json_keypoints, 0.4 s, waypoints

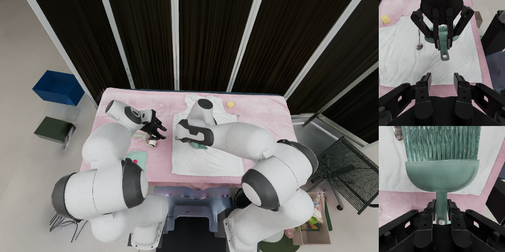R 406 83 178, -4 27 -96, -99 -13 0, 19. L 404 202 221, 4 -64 -77, -100 -4 -2, 40. Camera -89 50 1164, 50 1 -86, 6 -100 2
{"right": {"points": [411.0, 50.5, 292.9, 426.0, 85.7, 177.5, 386.9, 80.6, 177.6]}, "left": {"points": [398.4, 278.4, 313.4, 373.5, 200.5, 220.6, 433.7, 202.7, 222.1]}}

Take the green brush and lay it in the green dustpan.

{"right": {"points": [411.5, 78.8, 283.5, 419.7, 114.4, 168.7, 399.4, 113.2, 168.7]}, "left": {"points": [401.4, 272.5, 310.1, 375.9, 195.7, 216.6, 436.0, 199.3, 216.5]}}
